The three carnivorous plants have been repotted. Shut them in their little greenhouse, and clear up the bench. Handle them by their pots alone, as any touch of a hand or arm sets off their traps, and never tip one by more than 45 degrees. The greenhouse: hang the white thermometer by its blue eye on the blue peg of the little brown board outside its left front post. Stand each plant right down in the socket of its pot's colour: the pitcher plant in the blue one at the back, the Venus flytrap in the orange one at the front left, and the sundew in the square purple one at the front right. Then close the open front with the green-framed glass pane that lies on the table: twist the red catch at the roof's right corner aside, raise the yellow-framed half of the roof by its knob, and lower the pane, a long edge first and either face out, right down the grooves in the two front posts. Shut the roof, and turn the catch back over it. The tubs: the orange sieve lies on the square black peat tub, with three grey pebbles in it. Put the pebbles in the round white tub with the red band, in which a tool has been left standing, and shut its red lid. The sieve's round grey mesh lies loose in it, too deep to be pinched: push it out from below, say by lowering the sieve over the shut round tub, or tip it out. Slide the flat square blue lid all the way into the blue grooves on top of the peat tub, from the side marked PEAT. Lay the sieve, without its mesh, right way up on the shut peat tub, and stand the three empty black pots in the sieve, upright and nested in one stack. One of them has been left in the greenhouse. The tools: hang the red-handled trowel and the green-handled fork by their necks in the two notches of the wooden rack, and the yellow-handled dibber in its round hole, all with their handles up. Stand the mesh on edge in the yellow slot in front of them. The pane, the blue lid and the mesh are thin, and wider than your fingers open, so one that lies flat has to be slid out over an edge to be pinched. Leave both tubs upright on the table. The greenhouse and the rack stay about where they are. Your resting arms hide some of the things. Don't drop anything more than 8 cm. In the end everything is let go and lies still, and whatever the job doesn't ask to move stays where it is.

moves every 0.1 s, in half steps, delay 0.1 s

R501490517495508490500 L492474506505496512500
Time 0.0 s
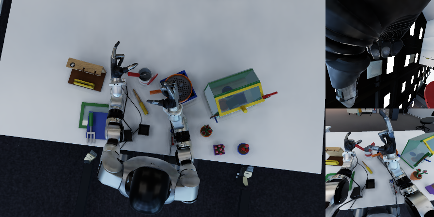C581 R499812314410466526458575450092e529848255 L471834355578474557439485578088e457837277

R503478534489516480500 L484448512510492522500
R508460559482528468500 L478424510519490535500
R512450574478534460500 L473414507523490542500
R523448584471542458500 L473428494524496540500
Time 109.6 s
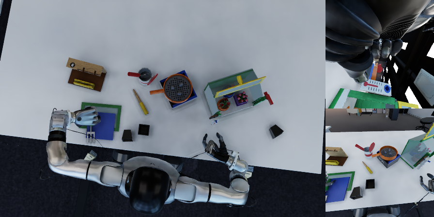C581 R555849275490493599600498510035e573819222 L432859296507595531600494493042e415807252

L499504498498500501460
L501504496496500499460
L502506494496500499489
L502504494498500499489
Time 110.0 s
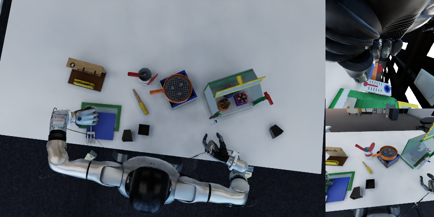C581 R555849275490493599600498510035e573819222 L432859296507595530600495493014e415807252

L501504496498500499489
L501504496
L501504496
L501504496
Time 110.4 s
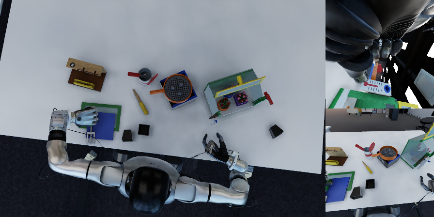C581 R555849275490493599600498510035e573819222 L432859296507595530600495493014e415806252

L501504498
hold
L501504498
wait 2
L501480498
L501456496
L501446504508500494490
L504446516518500487490
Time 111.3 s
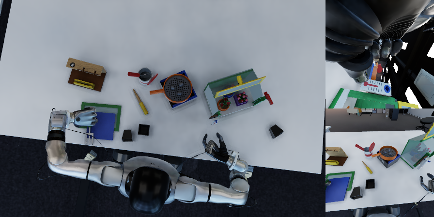C581 R555849275490493599600498510035e573819222 L431856295505596528600497494014e415804251

L500446529540500478490
L495440540558500471490
L493428552577498466490
L492416562588496463490
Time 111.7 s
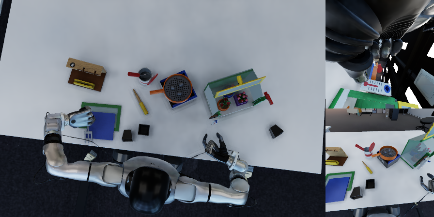C581 R555849275490493599600498510035e573819222 L430850297516587546599486494014e415800249

L496408563591494466490
L499406562593494467490
L507406556591494472490
L513404554590494476490
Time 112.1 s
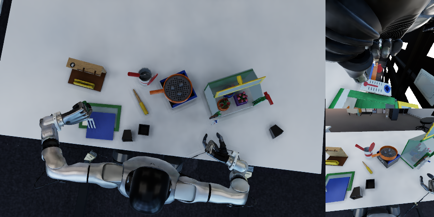C581 R555849275490493599600498510035e573819222 L430837306528549582594469486014e414804246

L529410550582494489490
L542416550576496497490
L547442545559494511490
L545464546546490520490
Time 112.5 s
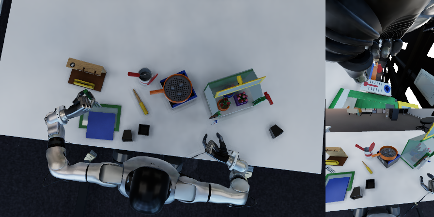C581 R555849275490493599600498510035e573819222 L435824316527505596592471475014e414813248

L527494552533482528490
L512510560529476529490
L487520559523472528490
L476524553520472525490
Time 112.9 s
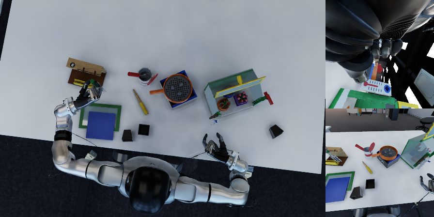C581 R555849275490493599600498510036e573819222 L440823326517488598598488481014e417819253

L474518538514478517490
L480514527511484512490
L488500513508492507490
L494494507506496502490e502490509
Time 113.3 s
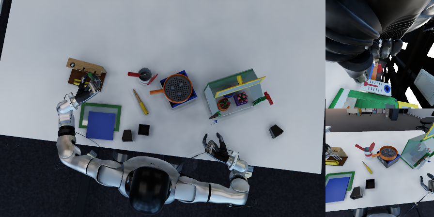C581 R555849275490493599600498510036e573819222 L436828332506483598600498494014e420823258

L499488502e498486506
L499488502
L500490500
L500486500
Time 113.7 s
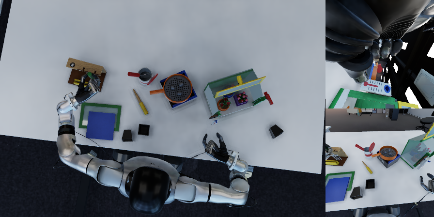C581 R555849275490493599600498510036e573819222 L435828333505483598600499495014e420822259

L499486502
L500490500
L500494500
hold
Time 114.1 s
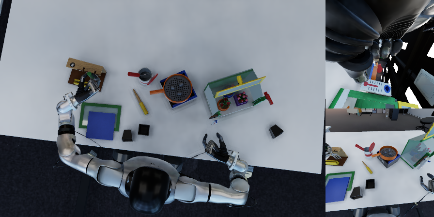C581 R555849275490493599600498510036e573819222 L435827333505481598600499495014e420822259

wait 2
L502508501504500501490
L502518501508500502490
L503518511505500504490
L503512520
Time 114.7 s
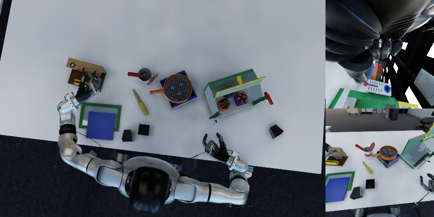C581 R555849275490493599600498510036e573819222 L436828333505478597600498494014e421824260

L503508520
L502512515
L502512513e508492517
L507512510e506490516
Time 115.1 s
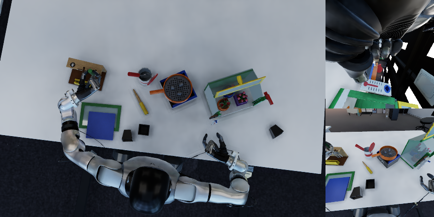C581 R555849275490493599600498510036e573819222 L436828336505476597600500494014e423825264

L504512509
L504510509
L502508507
L501508502
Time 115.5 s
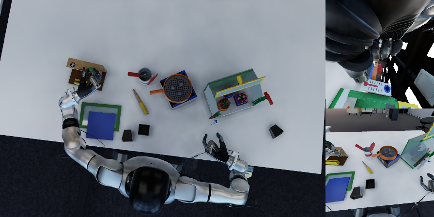C581 R555849275490493599600498510036e573819222 L437828338505476597600500494014e424824266

L502508501
L502508501
L504508501
L502506501
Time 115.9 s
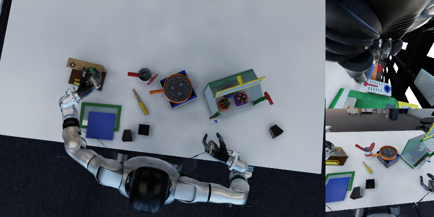C581 R555849275490493599600498510036e573819222 L437828338506477597600500494014e425824266

L502504501
hold
hold
L503502511500496500490
L504504522500492500490
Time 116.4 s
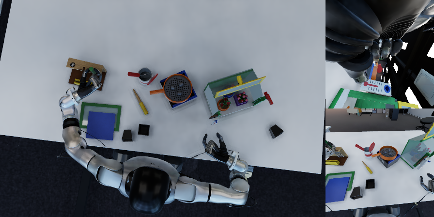C581 R555849275490493599600498510036e573819222 L437829338505478597600500495014e425824267

L503510518499494502490
L500520506
L500516500
L498506499
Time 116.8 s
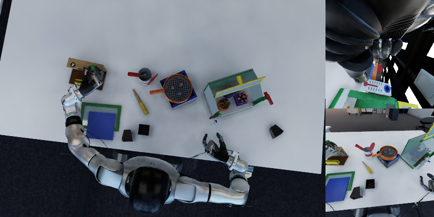C581 R555849275490493599600498510036e573819222 L438831341503478598600500497014e427825269

L498502499500498500525
L498502499500498500525
L498502499500498500517
hold
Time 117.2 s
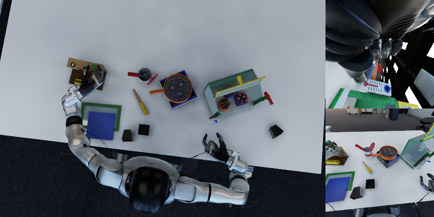C581 R555849275490493599600498510036e573819222 L437831341502478598600500498030e428826269

hold
hold
hold
hold
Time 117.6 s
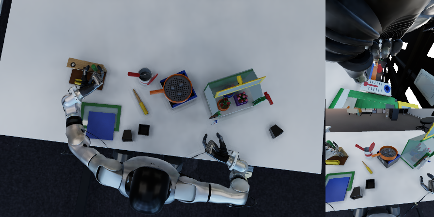C581 R555849275490493599600498510036e573819222 L437831341502478598600500498031e427825268

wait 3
L499492496
L500484492
L501476488
L506474487
L504470485
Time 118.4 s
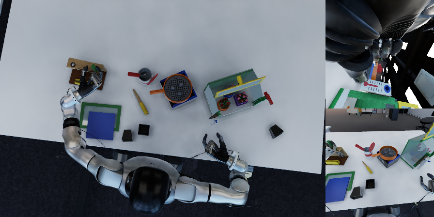C581 R555849275490493599600498510036e573819222 L437828339501477597600501499031e424823266

L504468485
L510468488489500480500
L514472494480498461500
L522472496468496439500
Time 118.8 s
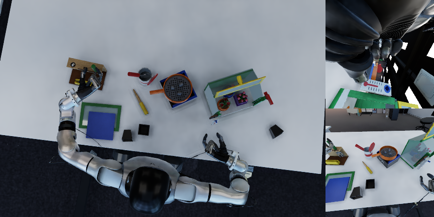C581 R555849275490493599600498510036e573819222 L437824336501482598600497499031e420818262

L524468497462494429500
L528472498456494423500
L530476498452494421500
L532482499449496425506e495466490
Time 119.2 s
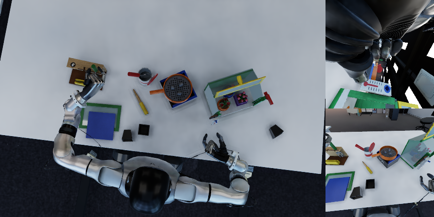C581 R555849275490493599600498510036e573819222 L441820336493507600591459509031e417813258

L532484497447498426506e497466495
L534490499444500427506
L534500499442502427505
L535496500443502429505
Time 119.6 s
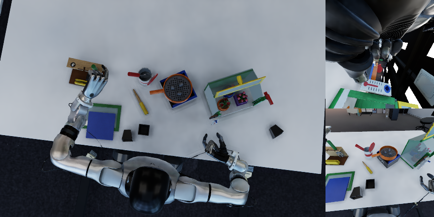C581 R555849275490493599600498510036e573819222 L446819335501541591566431530036e416808257

L537496500443502431500
L540500499442504433505
L542500500442506433505
L544506500440508433500
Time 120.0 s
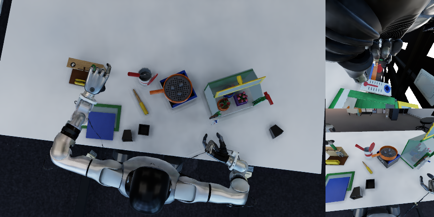C581 R555849275490493599600498510036e573819222 L453820335523567571537427557039e417807258

L541508502440506433500
L539512501440506433500
L539512503442504433500
L543514504444506434500
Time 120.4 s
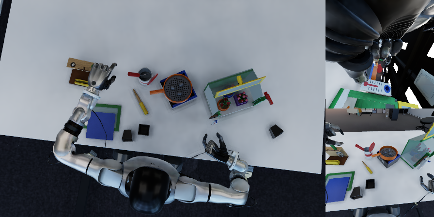C581 R555849275490493599600498510036e573819222 L460824335553574542513444582040e419811261

L543516504446504434500
L536516504453502440500
L532514505457502446500
L527508506467502455500
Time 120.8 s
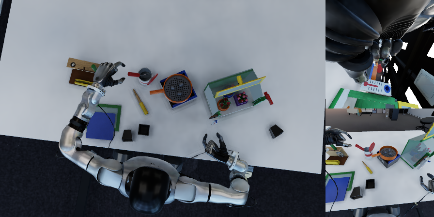C581 R555849275490493599600498510036e573819222 L468829335578560517500473596040e422817265

L524506505472500459500
L517500505482500470500
L513496504488500476500
L505492506496498486500
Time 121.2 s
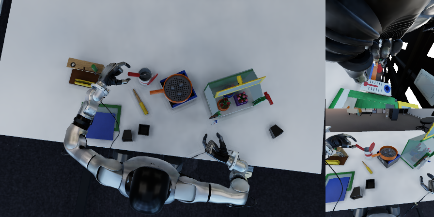C581 R555849275490493599600498510036e573819222 L472832335590544507497490599040e425822267

L503488505500498492500
L501488504
L501488504
L501488504
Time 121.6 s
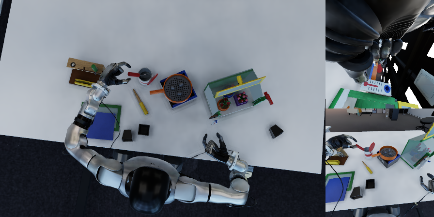C581 R555849275490493599600498510036e573819222 L472832335591541506496493600040e425822268

L501488504
L501488502
L501492502
L502494501
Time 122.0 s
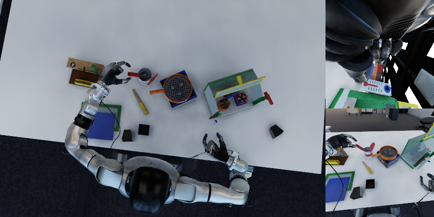C581 R555849275490493599600498510036e573819222 L472832335591540507496492600040e425823268

hold
hold
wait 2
L508512500
L516524501
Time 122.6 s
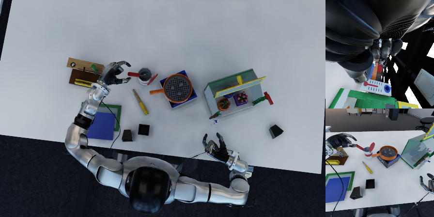C581 R555849275490493599600498510036e573819222 L473831335592539507496492600040e426823268

L520536502
L520542502
L516540501501500504500
L515536500
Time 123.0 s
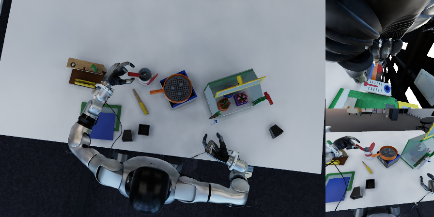C581 R555849275490493599600498510036e573819222 L476835336592538507496491600040e427825269

L506524500
L504516499
L501510498499500502460
L501508498499500502460
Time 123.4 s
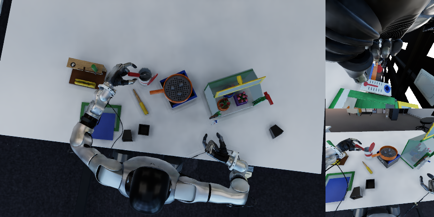C581 R555849275490493599600498510036e573819222 L478838336592539508496491599030e429827269

L501508498499500502483
L501508498498500501491
L501508498498500501491
L501506498498500501491
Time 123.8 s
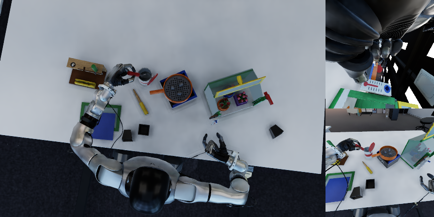C581 R555849275490493599600498510036e573819222 L478838336592539508496490599012e429827269

L501506498
L501506498
L501506498
L501506498
L501506498
L501506498
L498504499
hold
L498504499499500502521
L498504499499500502521
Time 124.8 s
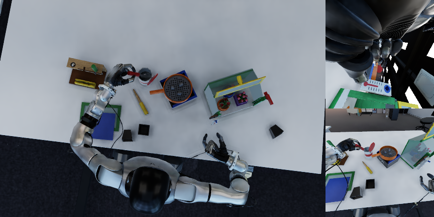C581 R555849275490493599600498510036e573819222 L478838336592539508496490599013e429827269

L498504499499500502513
L501486504505500497500
L501484504506500495500
L501486504
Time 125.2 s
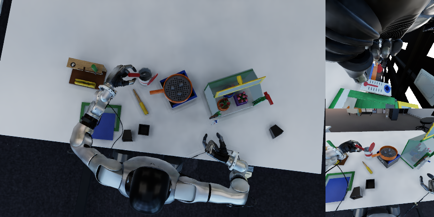C581 R555849275490493599600498510036e573819222 L478841335591541506496493600024e429827269

L501490502
L504498501
L506500502
L506500502
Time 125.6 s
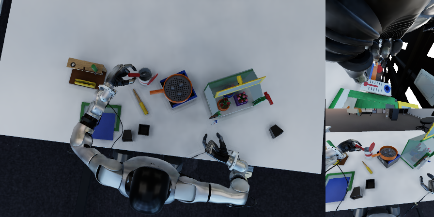C581 R555849275490493599600498510036e573819222 L478839336591540507496491600024e429827269

hold
L502504499499500502473
L501504498499500502473
L501504498499500502490
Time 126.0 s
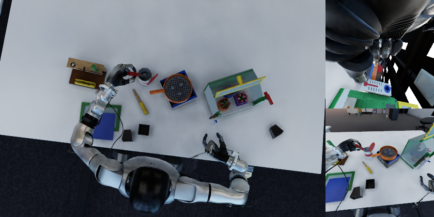C581 R555849275490493599600498510036e573819222 L478839336592539508496491599013e429827269

L501504498498502501490
L501504498498502501490
L501504498
hold
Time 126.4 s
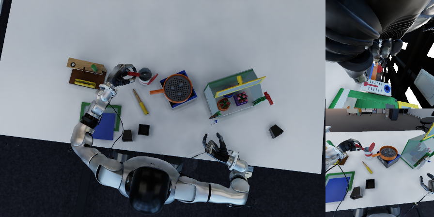C581 R555849275490493599600498510036e573819222 L479839336592540507496491599013e429827269

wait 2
L500480500
L500458500
L501438498
L502422499
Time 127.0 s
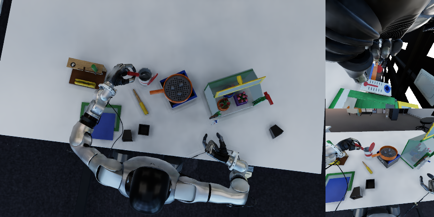C581 R555849275490493599600498510036e573819222 L478836336591542506497493600013e428825270

L504422499
L504424499
L482438497506504502490
L460448495506508508490
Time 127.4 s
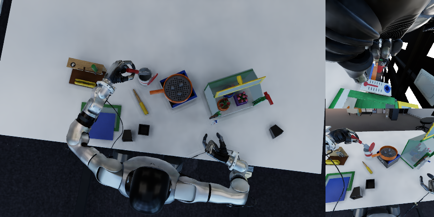C581 R555849275490493599600498510036e573819222 L478825335591542506497492600013e426819270

L417456491501508525490
L384456489495504540490
L360466486484490554490
L354482485476478560490
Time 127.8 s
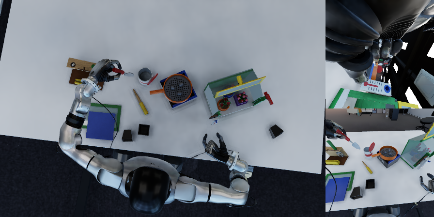C581 R555849275490493599600498510036e573819222 L463819333581558501502495600013e422811267

L358512488471464558490
L360530493471458558490
L378548504482456547490
L392552512493456540490
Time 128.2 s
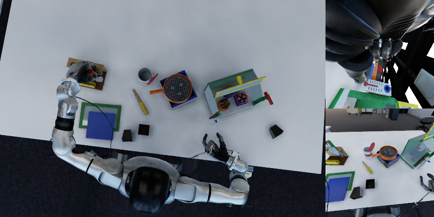C581 R555849275490493599600498510036e573819222 L440820331556583502483509598013e420802264

L426550518506464523490
L450540523515472513490
L475528520518482503490
L491512518517490499490
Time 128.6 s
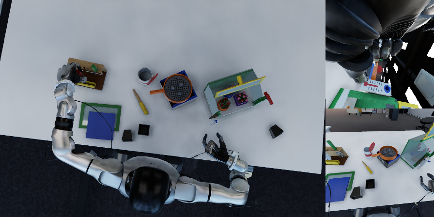C581 R555849275490493599600498510036e573819222 L427830334542590512462505593013e419803263

L499498512511496497490
L500496508506498500490
L499496504
L499496504
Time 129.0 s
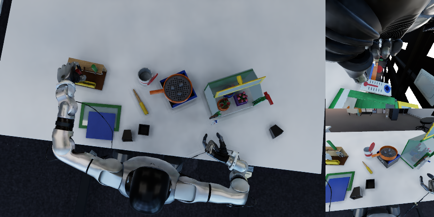C581 R555849275490493599600498510036e573819222 L426831335541589518460500592012e419805263

L499496502
L499496502
L499496502
hold
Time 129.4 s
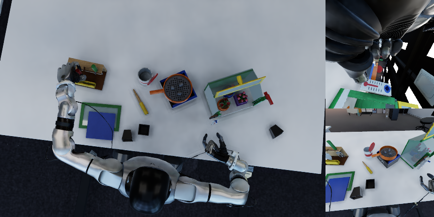C581 R555849275490493599600498510036e573819222 L426831336541589519460500592012e419805263

hold
hold
hold
L501508502503500503491
L503518503506500508491
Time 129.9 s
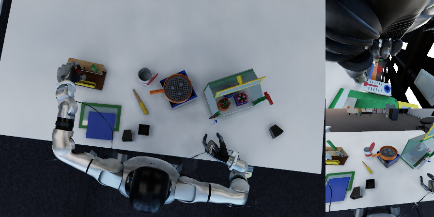C581 R555849275490493599600498510036e573819222 L426831336541589520459499591012e419805263

L507516510505500506491
L509508519
L502504521
L495504517
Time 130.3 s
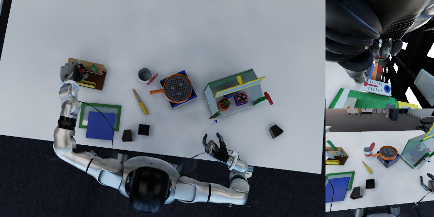C581 R555849275490493599600498510036e573819222 L428833338540589522460496592012e420807264

L495502511
L502504509
L500504508
L499502510
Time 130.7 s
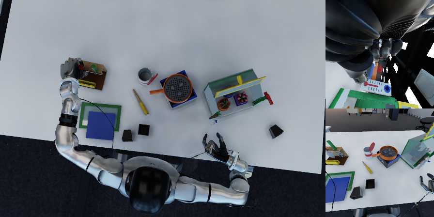C581 R555849275490493599600498510036e573819222 L428833340540589522460496591012e421808266

L498500508
hold
hold
hold
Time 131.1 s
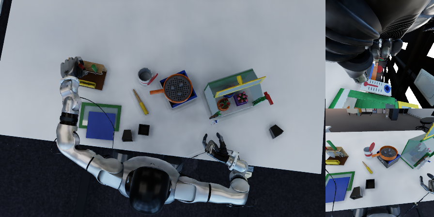C581 R555849275490493599600498510036e573819222 L428833341540589522459496591012e422808267

hold
L503502511501500502491
L506502521503500505491
L501508517
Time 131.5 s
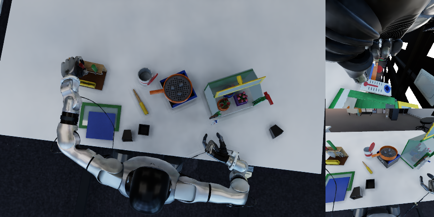C581 R555849275490493599600498510036e573819222 L429833343539589522460495591012e423808268

L498516508
L498514501
L498508499
L500502500500500500527
